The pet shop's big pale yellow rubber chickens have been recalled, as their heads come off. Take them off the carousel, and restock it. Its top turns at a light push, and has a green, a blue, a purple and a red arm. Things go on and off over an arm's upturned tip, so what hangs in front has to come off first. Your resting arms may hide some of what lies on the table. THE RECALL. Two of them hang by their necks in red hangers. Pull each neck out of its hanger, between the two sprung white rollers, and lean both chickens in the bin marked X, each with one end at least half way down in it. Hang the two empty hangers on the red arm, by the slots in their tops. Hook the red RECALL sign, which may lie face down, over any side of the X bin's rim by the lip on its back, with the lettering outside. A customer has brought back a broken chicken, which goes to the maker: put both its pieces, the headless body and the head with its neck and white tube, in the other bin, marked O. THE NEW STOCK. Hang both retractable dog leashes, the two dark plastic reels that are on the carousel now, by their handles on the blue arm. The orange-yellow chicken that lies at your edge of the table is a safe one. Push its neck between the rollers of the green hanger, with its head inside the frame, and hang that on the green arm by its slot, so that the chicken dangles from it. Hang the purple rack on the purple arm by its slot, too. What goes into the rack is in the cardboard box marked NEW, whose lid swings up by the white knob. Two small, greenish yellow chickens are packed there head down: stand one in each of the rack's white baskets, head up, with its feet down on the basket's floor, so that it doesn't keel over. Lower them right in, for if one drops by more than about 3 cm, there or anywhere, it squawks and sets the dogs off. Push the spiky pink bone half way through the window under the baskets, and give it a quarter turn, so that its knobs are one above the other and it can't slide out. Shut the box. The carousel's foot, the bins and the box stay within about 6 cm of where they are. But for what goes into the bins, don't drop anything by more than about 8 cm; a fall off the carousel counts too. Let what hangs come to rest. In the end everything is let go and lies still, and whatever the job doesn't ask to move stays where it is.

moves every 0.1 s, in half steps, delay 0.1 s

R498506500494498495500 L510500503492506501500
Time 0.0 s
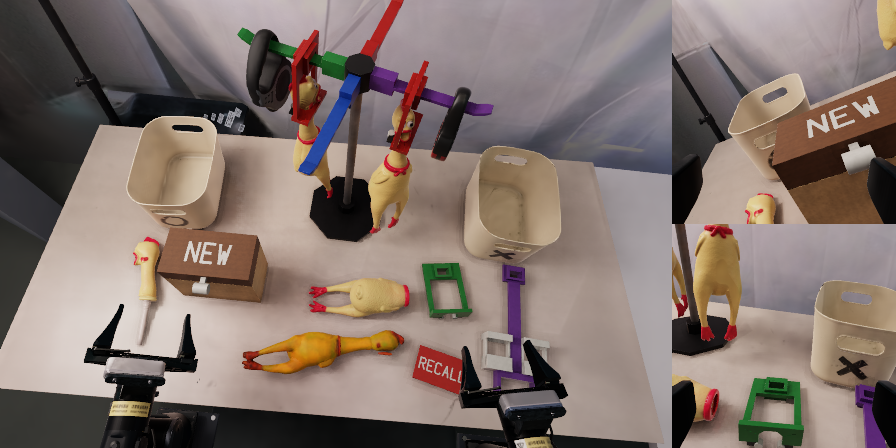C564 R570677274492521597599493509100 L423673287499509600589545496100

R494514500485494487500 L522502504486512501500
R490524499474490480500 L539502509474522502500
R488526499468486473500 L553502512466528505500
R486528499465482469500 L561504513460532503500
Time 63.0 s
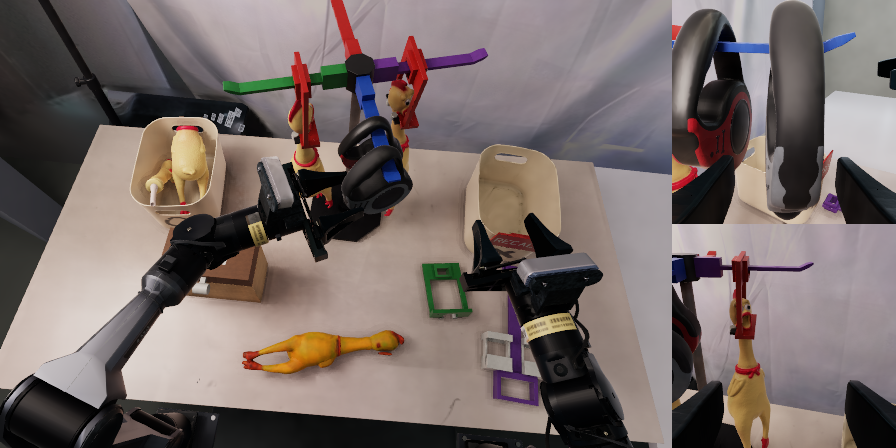C564 R554625306485514598599497515068 L504634322593499536536500407061

R428482484486500501500 L455516470
R423484488492500501500 L461522467
R417486493494500500500 L465528465
R440488497 L476522474
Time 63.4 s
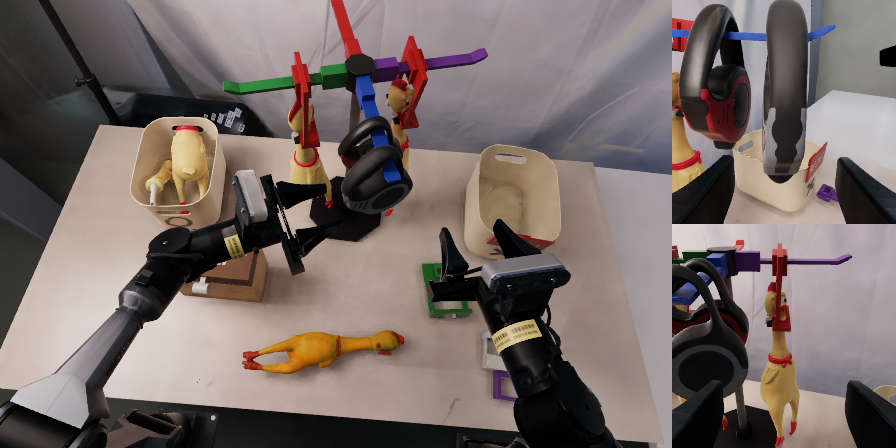C564 R541622303483520596598498518068 L497637317594499535535498406061

R440484497 L484528481
R429486496498502500500 L491534489
R417480493500500502500 L493542493
R437484495 L496532496
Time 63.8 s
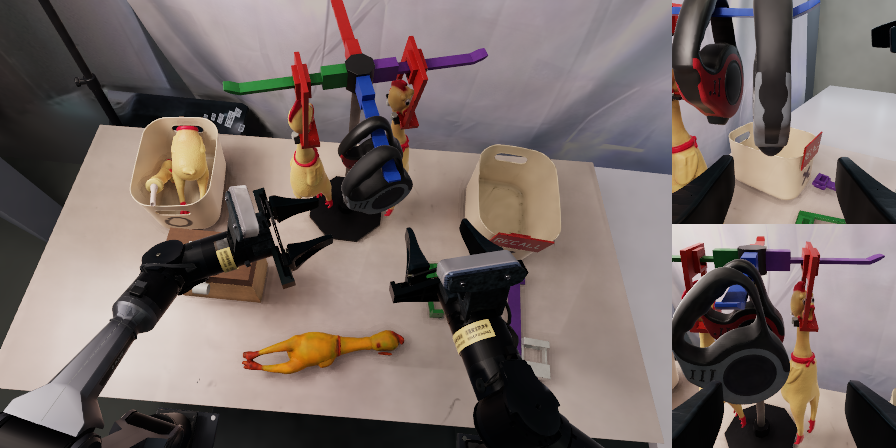C564 R529620302482522596598498519068 L495641314594500535535500406061

R438484501 L505528510
R430482504 L516528521
R418478507 L522530528
R438484505 L520520520
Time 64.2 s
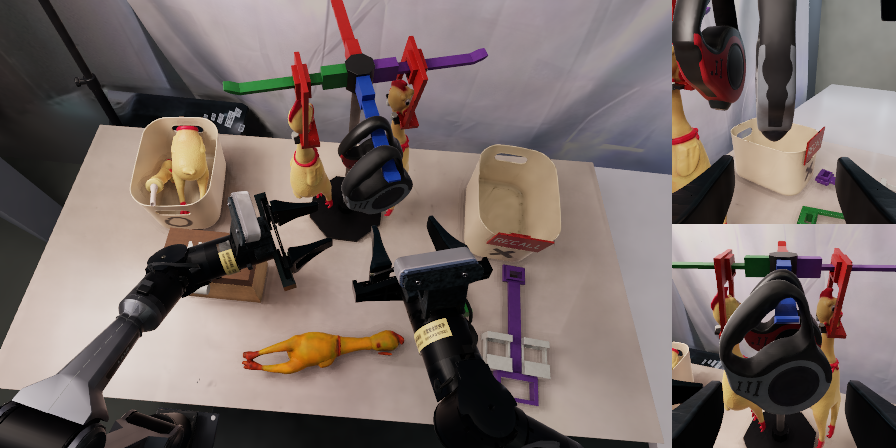C564 R518618303482522596598498519068 L496646317594500535535499406061

R441484519502506502500 L520514518
R440484533502508502500 L520514518
R435482539504508502500 L520516520
R446490555504508502500 L515512515
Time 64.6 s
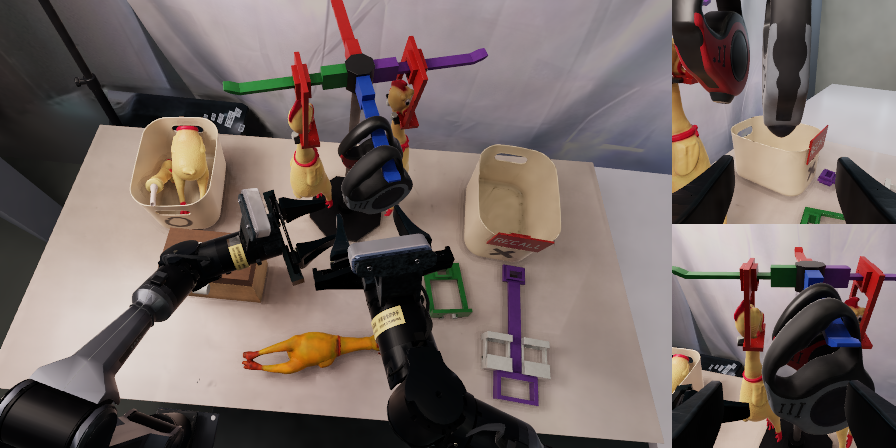C564 R507616307483521596598498518068 L498648319594500535535499406061

R459494570504508502500 L509506509
R480494556502508502500 L506504505
R496496545 L504504504
R509496535 L504504504
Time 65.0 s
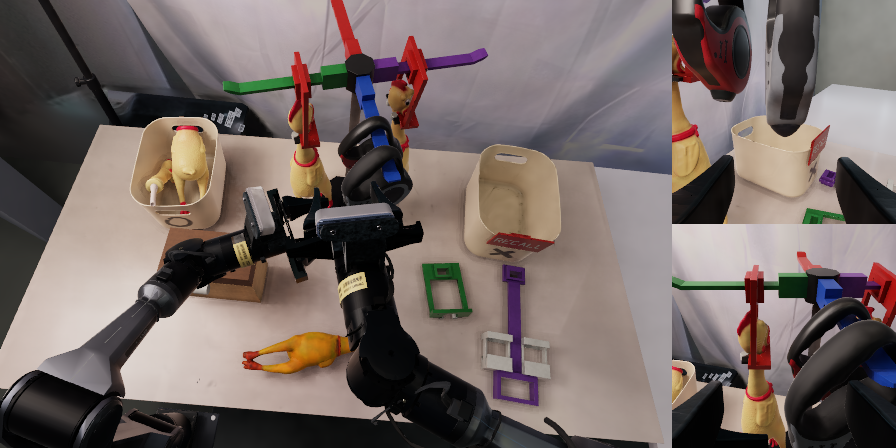C564 R503617315487520597599498514068 L499648320594499535535499406061

R524498528502498502500 L504504504
R532500520 L502504504
R541502511500490500500 L502504504
R549498506500486500500
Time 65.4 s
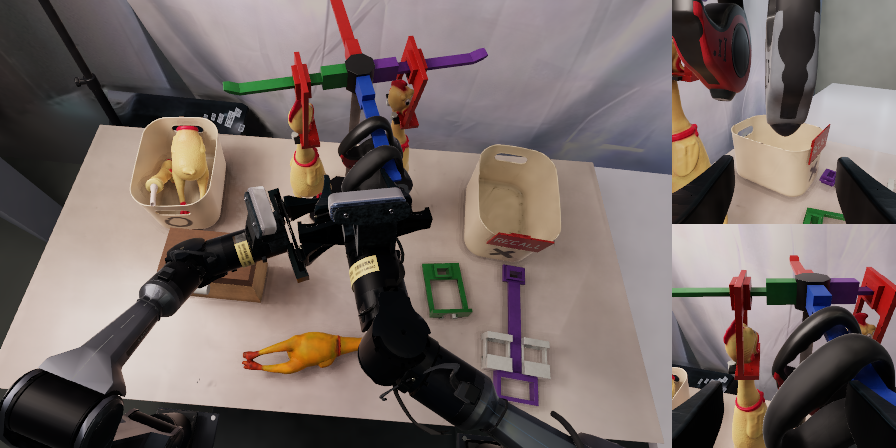C564 R507617319485519597599498515068 L499649320594500535535500406061

R557498505500478500500
R559498507502474500500
R559498509502470500500
R557498511502470500500
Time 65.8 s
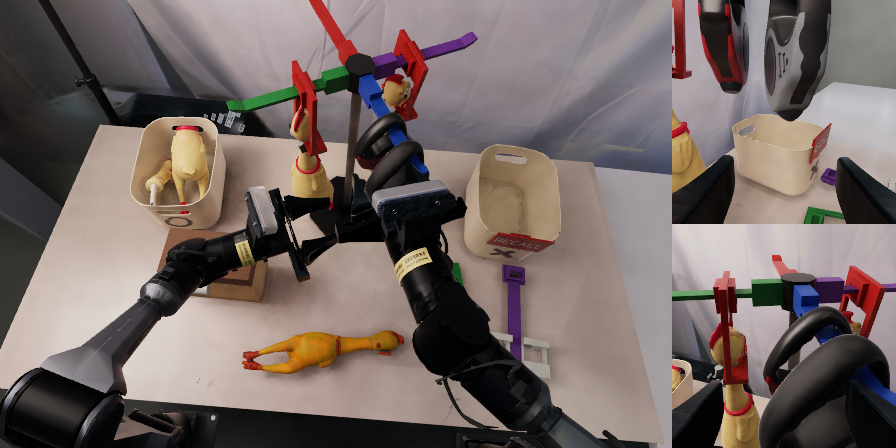C564 R518617321473520594596498528068 L500649320594500535535500406061

R556496520502480500500
R556496528502490502500
R560498541502504502500
R562500551502514500500
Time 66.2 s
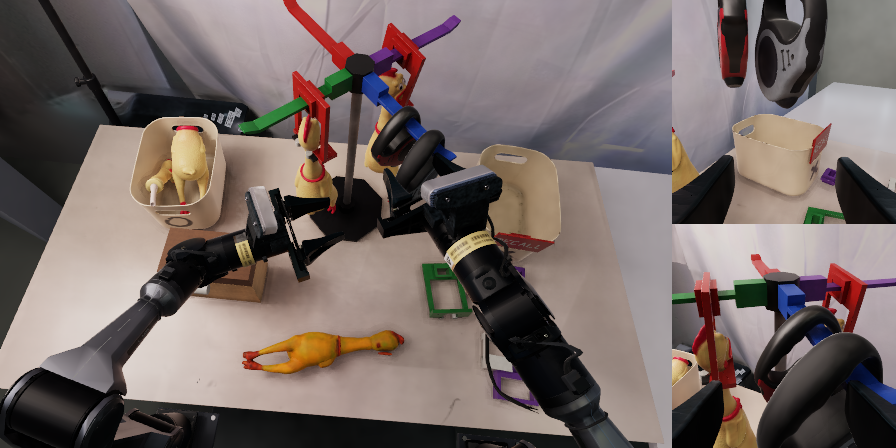C564 R529617326466520592594498535068 L500649320594500535535500406061

R561500559500518502500
R558500568500520500500
R554496574500518502500
R548494576502516504500
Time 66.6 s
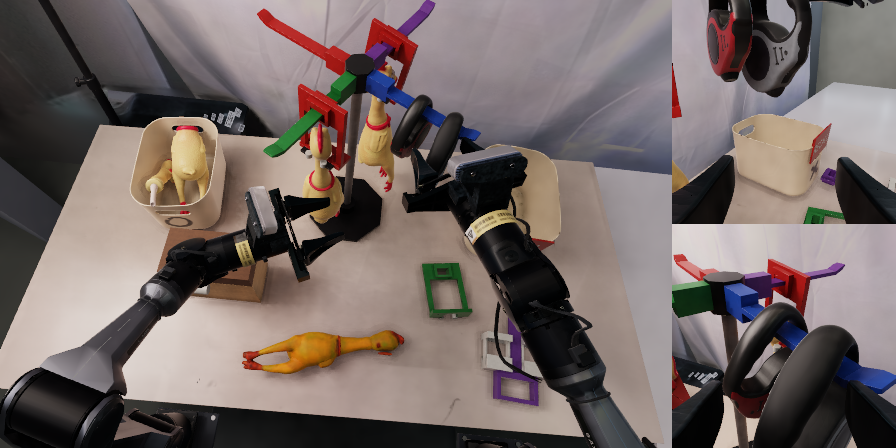C564 R539618335477521595597497524068 L500649320594500535535500406061

R545494579502514502500
R541492581502512502500
R533492584502510502500
R529492584502508502500
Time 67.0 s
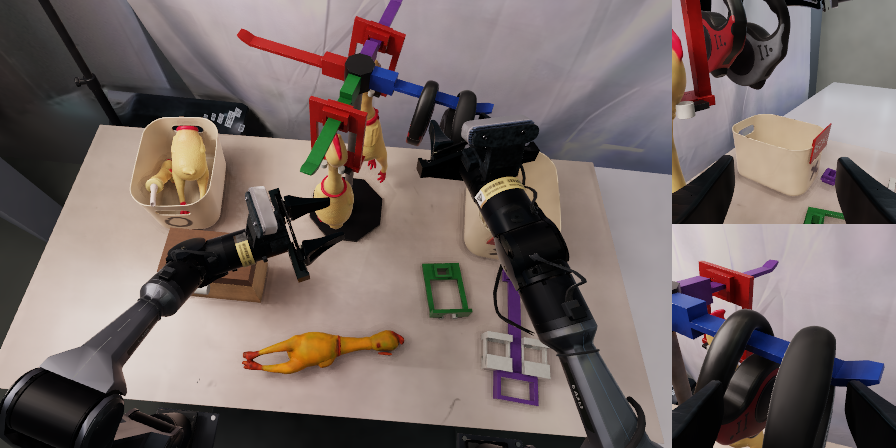C564 R546618348484521597599497516068 L500649320594500535535500406061

R522492574502498502500
R517494567502490502500
R511494555502480502500
R504494550502474502500
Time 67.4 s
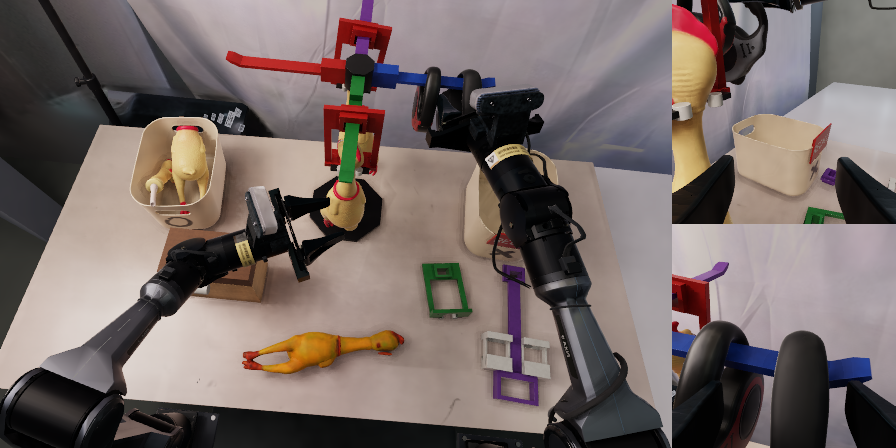C564 R550618360481520596598497520068 L500649320594500535535500406061

R500494546502470500500
R495494541500470500500
R495494533500474502500
R494496525500478502500
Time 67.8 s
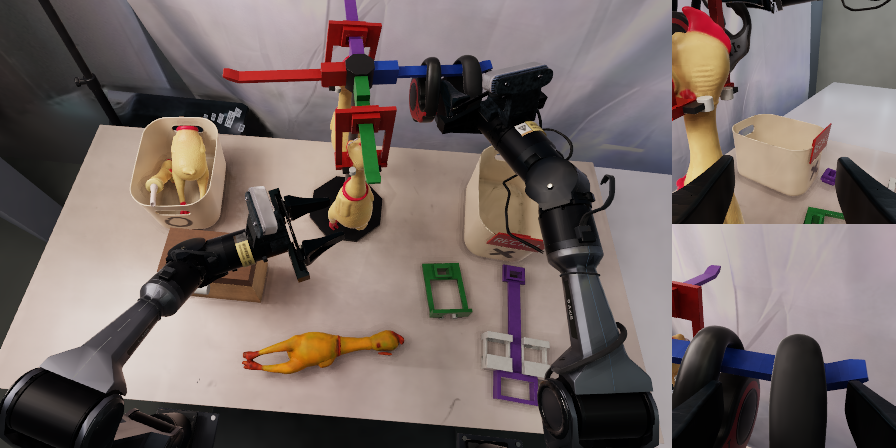C564 R551618367467520592594497534068 L500649320594500535535500406061

R494496521500482502500
R491496519500484502500
R491496519500484502500
R491496519500484502500
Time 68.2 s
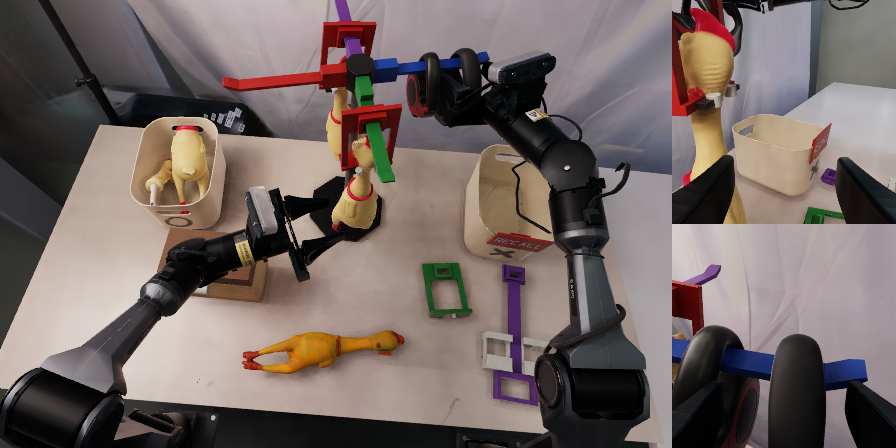C564 R551618370460520589591497542068 L500649320594500535535500406061

R493496515500486502500
R495498508500490502500
R494498504500494502500
R494498502
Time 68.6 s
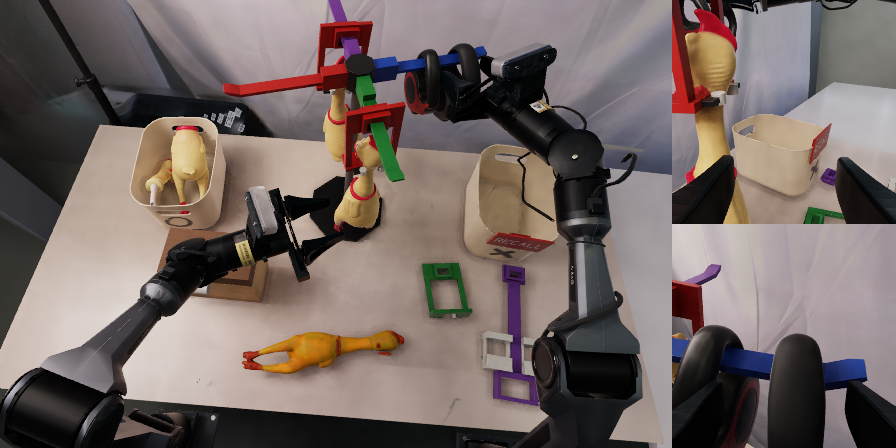C564 R551618372455520587589497546068 L500649320594500535535500406061

R494496500
R494496500
R494496500
R494498500
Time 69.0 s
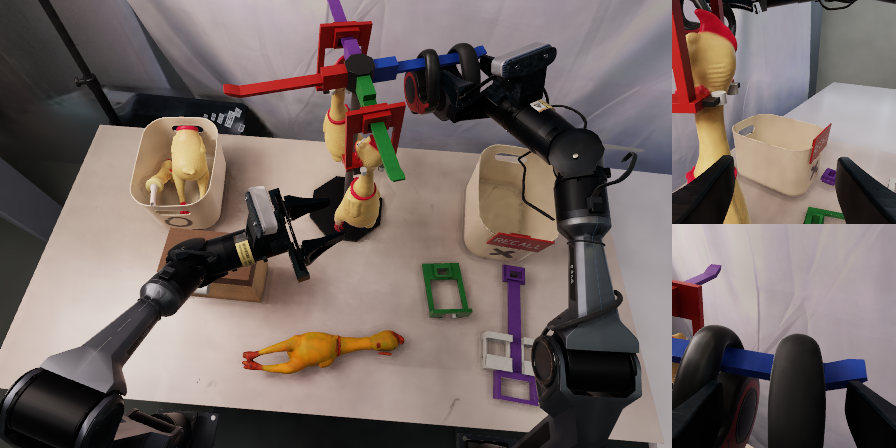C564 R551618373455520587588497547068 L500649320594500535535500406061

R496498500
hold
hold
hold
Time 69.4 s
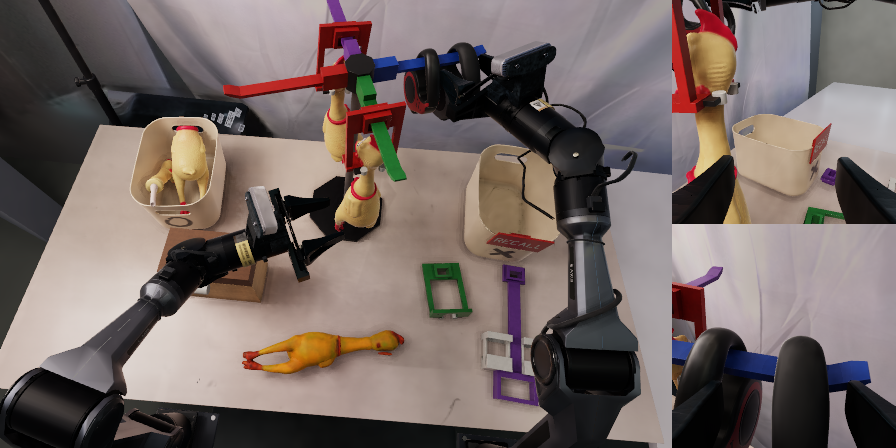C564 R550617373454520587588498547068 L500649320594500535535500406061

hold
R510498473 L493488513500500500475
R520496448 L488476525502502500475
R530498427496510498500 L481464540500502500486
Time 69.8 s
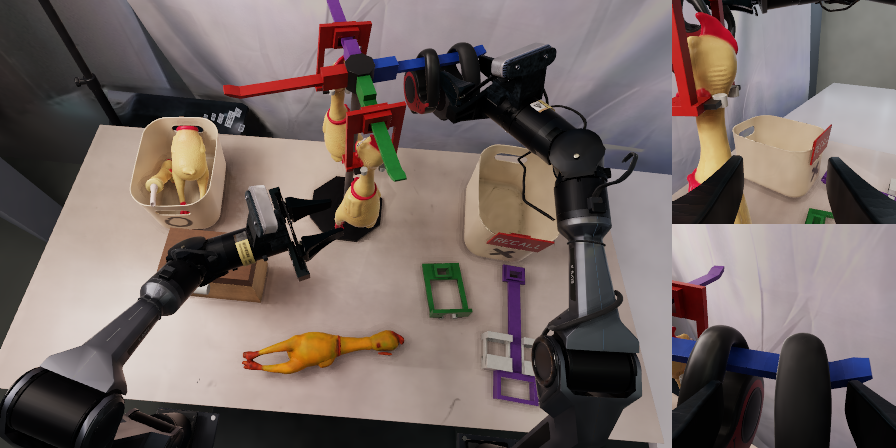C564 R551618370454520586588499547068 L499647322594499535535501406037

R535494415494520495500 L474458548
R529494433494520496500 L479466536498504502500
R530500443494530495500 L479462538
R528510448494536495500 L475458544
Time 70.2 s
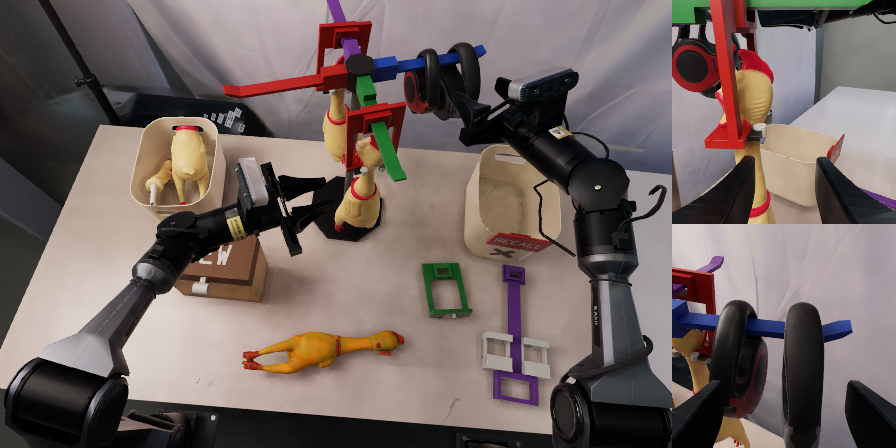C564 R556616358462524590592499539068 L496640330594499535535502406036

R521512462496530496500 L481470534
R521510456502532496500 L480474530
R522512446508536495500 L484478527498504500500
R528514429516534499500 L488484519
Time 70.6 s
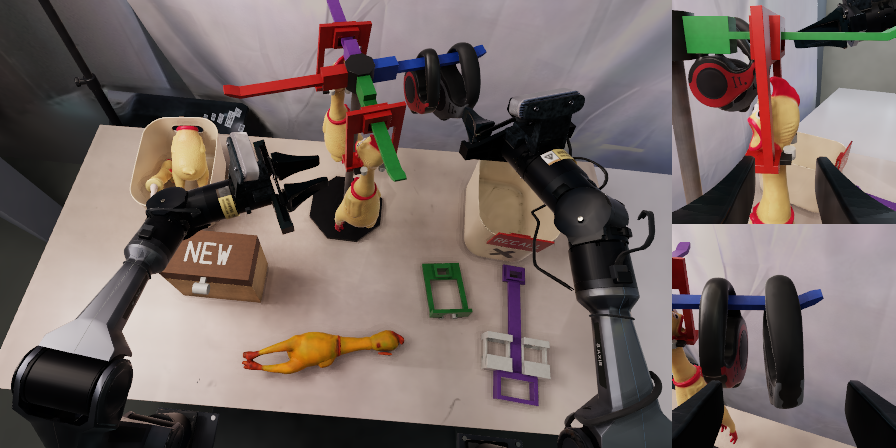C564 R559620350480528594598499521068 L493635336594499534534502406036

R532510421526526498500 L491494509
R523502438524514498500 L494502500
R521502436528508498500 L496502498
R520504430530504498500 L496502498
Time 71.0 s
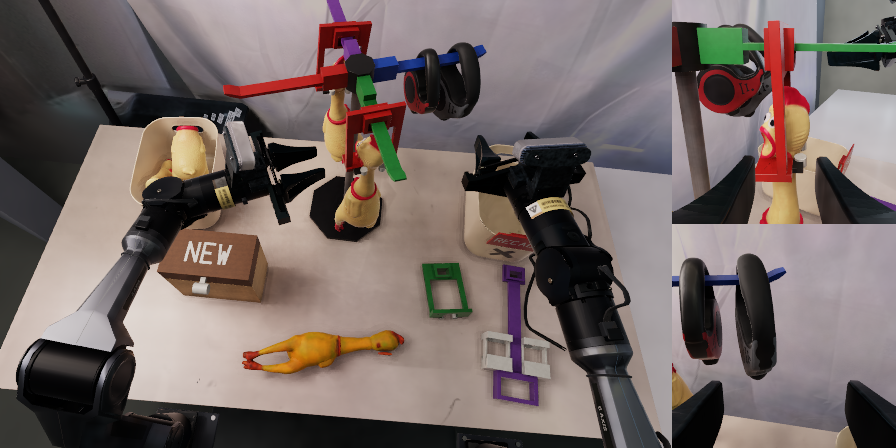C564 R564623339493519598600497508068 L493634338594499533533502406036

R522508420534504499500 L496502498
R520506420532498501500 L496502498
R516502426528492502500
R510498447520492500500
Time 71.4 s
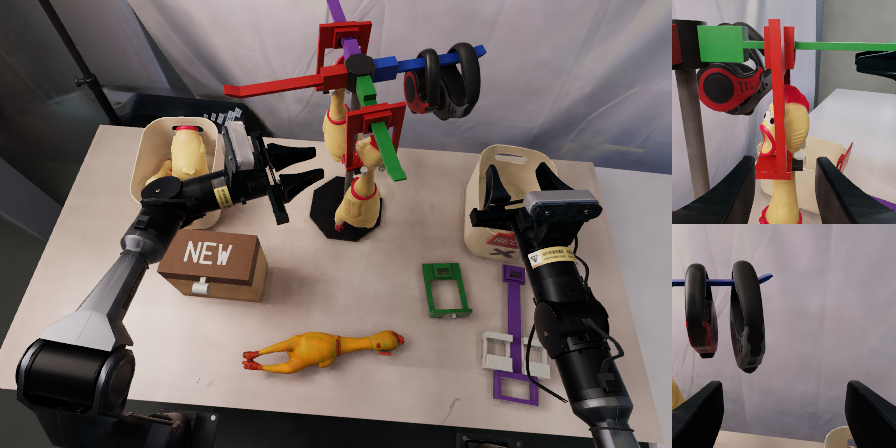C564 R568625327494503600600497506068 L492634337594500533533501406036

R502500456514488499500
R503504460512488499500
R503506460510488501500
R497506468506490500500
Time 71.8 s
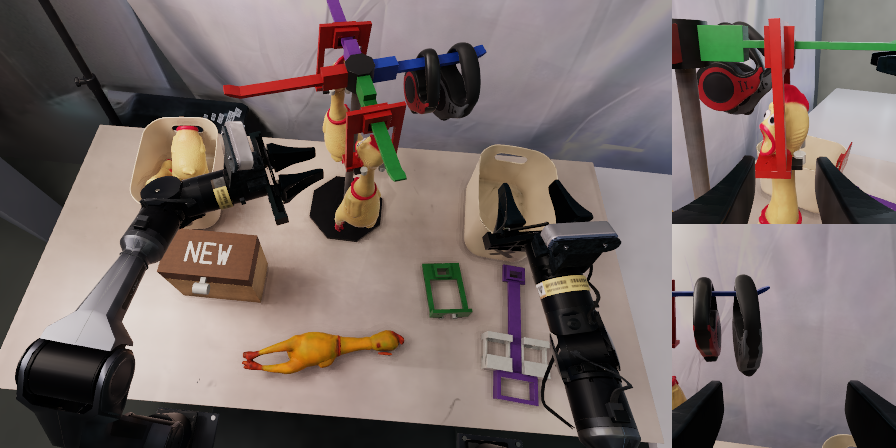C564 R570625321490497599600498509068 L492634337594500533533501406036

R496504474504490498500
R496506476502492498500
R496508476502492498500
R496510476500492498500
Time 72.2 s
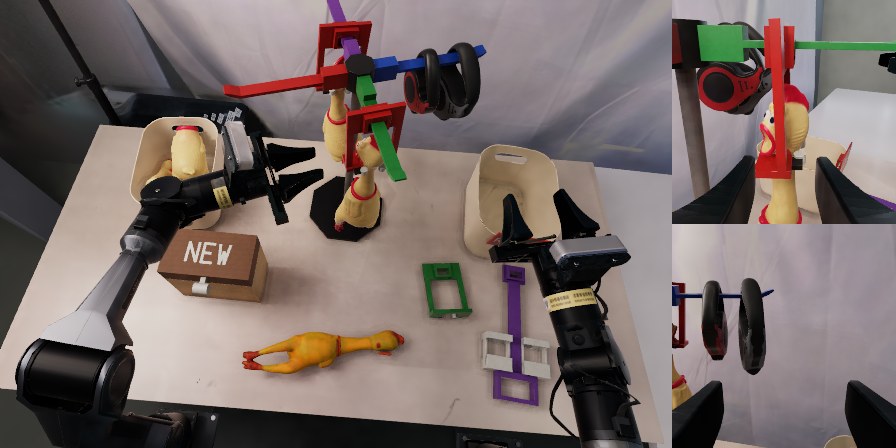C564 R571625317488495599599497512068 L492634337594500533533501406036

R498508478500492500500
R496508478500492500500
R495508482500492498500
R493508489500494498500
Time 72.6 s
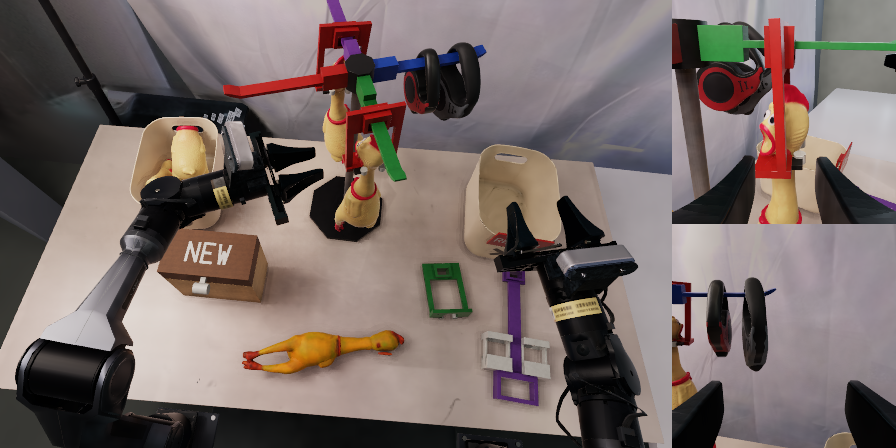C564 R572626315486495599599498514068 L492634337594500533533501406036

R491508493
R491508493
R494506495
R494506495
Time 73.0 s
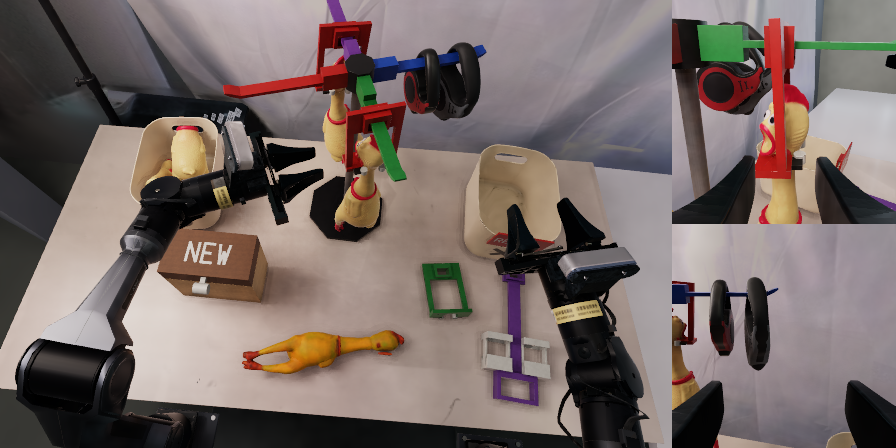C564 R572626314485495599599498515068 L492634337594500533533501406036

R494504496
R496504496
hold
hold
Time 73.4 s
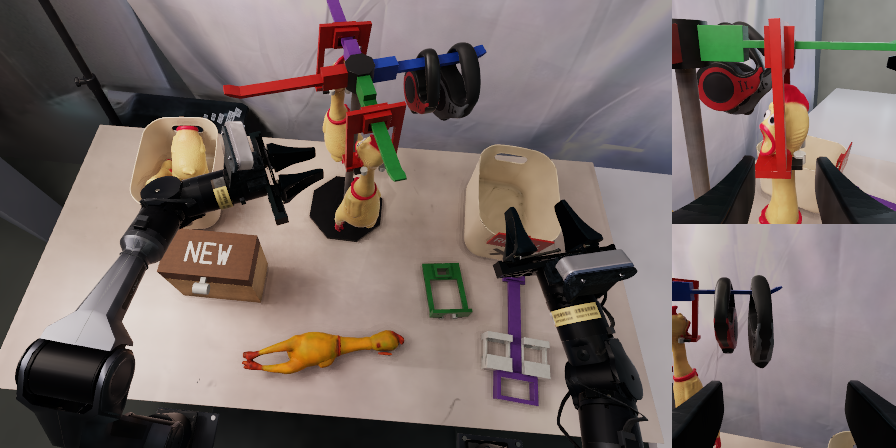C564 R571626314484495599599497516068 L492634337594500533533501406036

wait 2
L523502508
L541504517
L540502519
L542502521
L538498519
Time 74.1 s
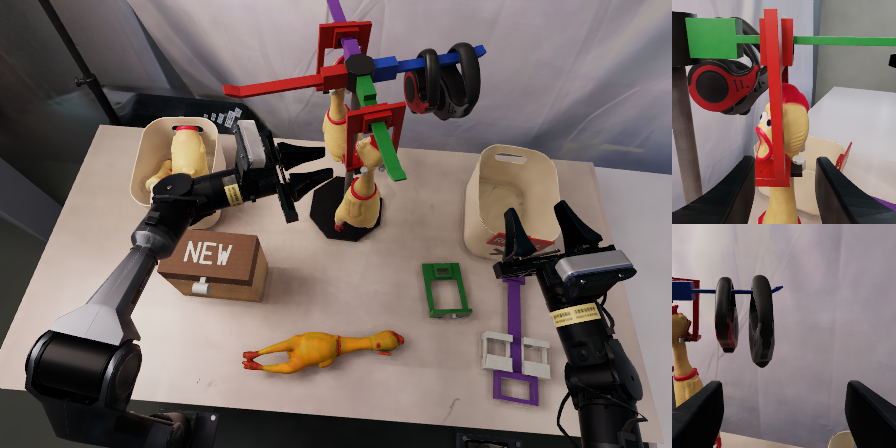C564 R571626314484495599599497516068 L498635339595501532532501405036

L538498519
L529498516
L525498514
L521496514
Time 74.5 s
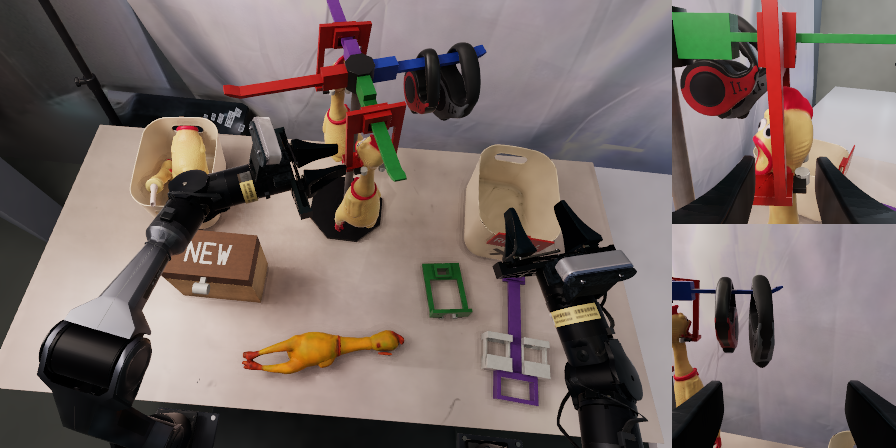C564 R571626314484495599599497516068 L502635341595501532532502405036

L523496514
L523496512
L521496512
L521496512
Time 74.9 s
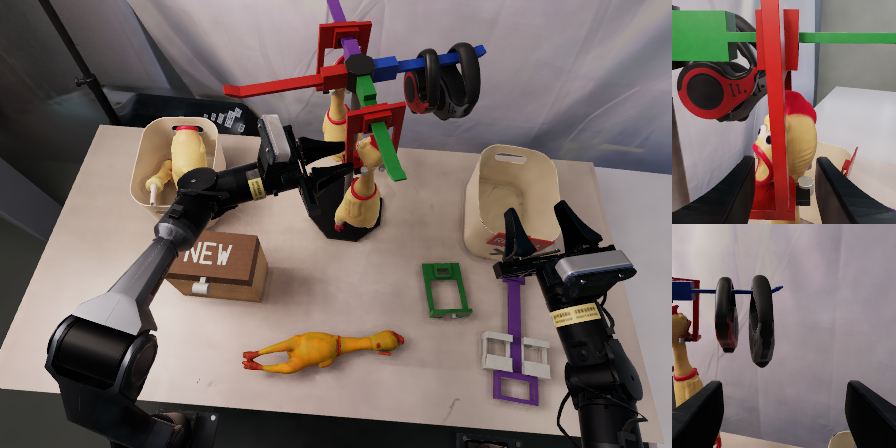C564 R571626314484495599599497516068 L505635342595501532532502405036

L515496509
L511496507
L506496505
L504496506
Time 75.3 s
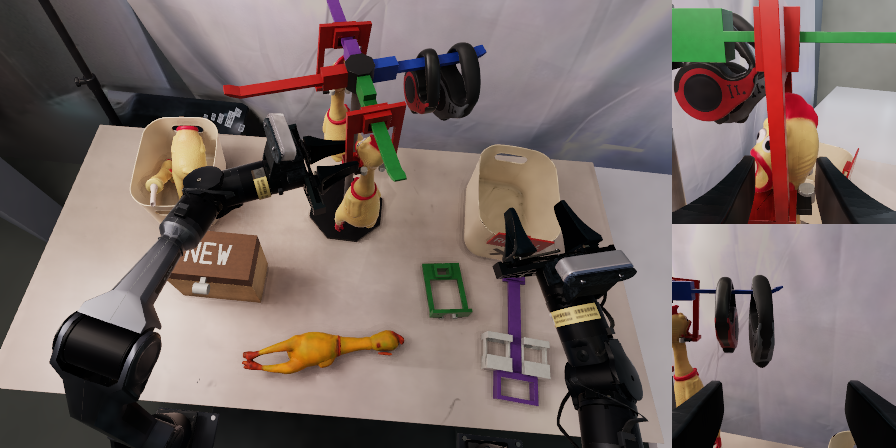C564 R571626314484495599599497516068 L506635343595501532532502405036

L504496506
L504496506
L504496506
L504498504
L502498502
hold
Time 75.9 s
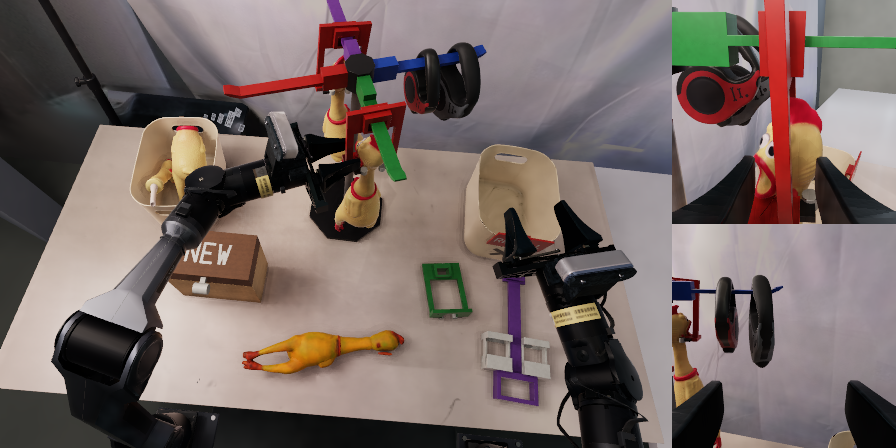C564 R571626314484495599599497516068 L507635343594500533533501406036

hold
hold
L500500500500500500464
L500500500500500500464
L500500500500500500478
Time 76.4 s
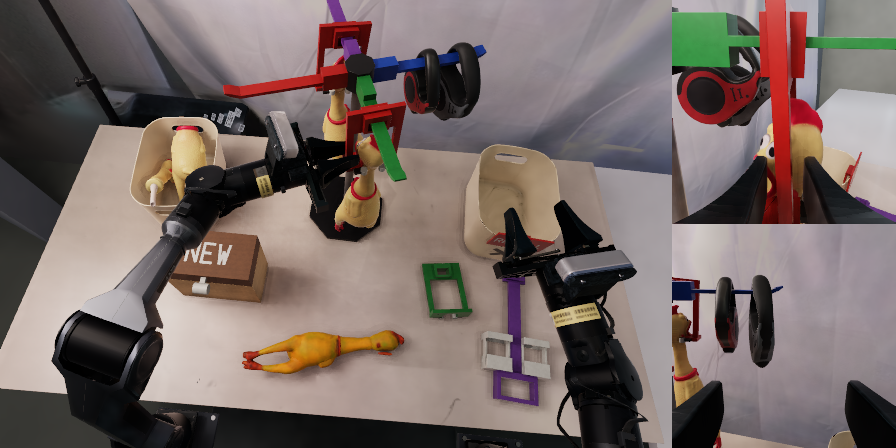C564 R571626314484495599599497516068 L507635343594500533533501406008

L500502500500500502493
L500500498500500500493
L500500498500500500493
hold
